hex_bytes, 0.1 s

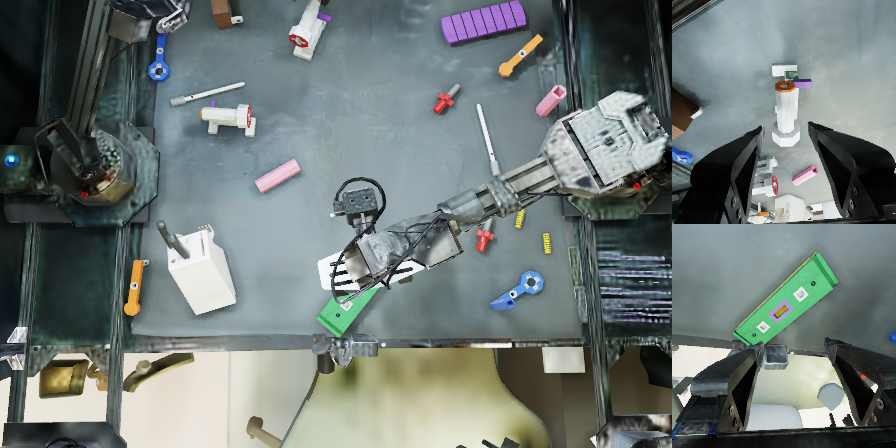R 47 908 82, 2 100 -1, 98 -2 18, 62. L -59 928 586, -7 98 -17, 93 1 -36, 44. Camera 1039, -1 98 18, 100 1 0

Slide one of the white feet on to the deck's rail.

80680482A8077FC8EC0018008008008008008004B5
